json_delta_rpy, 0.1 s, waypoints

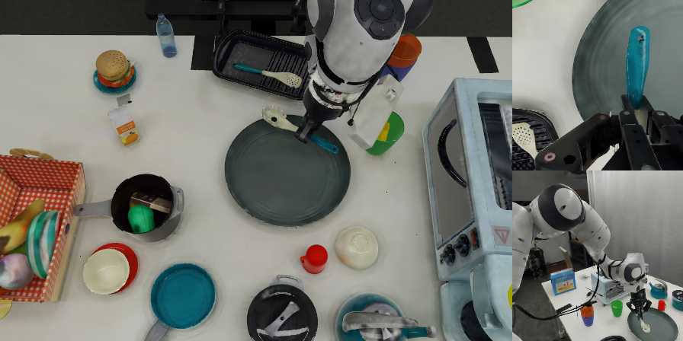R 574 72 83, -8 -16 -98, 86 -51 1, 13. Camera 1029 -25 826, -45 0 -89, 0 100 0

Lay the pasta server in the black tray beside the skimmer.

{"arm": {"position": {"x": -82.3, "y": -19.6, "z": 19.9}, "rotation": {"roll": 0.2, "pitch": -0.1, "yaw": 5.2}, "grip": 0.01}}
